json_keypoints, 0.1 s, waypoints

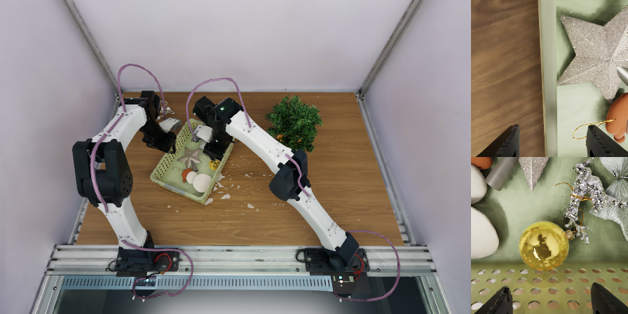R 343 89 104, 6 17 -98, 92 -40 -1, 46. L 371 270 84, 6 -16 -98, -40 -91 13, 39. Camera -112 19 849, 51 0 -86, 0 -100 0
{"right": {"points": [335.7, 68.0, 221.6, 312.5, 101.8, 104.1, 373.1, 75.6, 103.2]}, "left": {"points": [364.6, 289.3, 202.7, 359.2, 242.8, 88.3, 383.3, 296.6, 80.7]}}

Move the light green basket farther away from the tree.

{"right": {"points": [336.2, 68.5, 221.4, 312.3, 102.0, 103.9, 373.5, 75.6, 102.8]}, "left": {"points": [370.3, 286.5, 187.9, 366.9, 240.7, 73.1, 389.7, 295.2, 66.1]}}
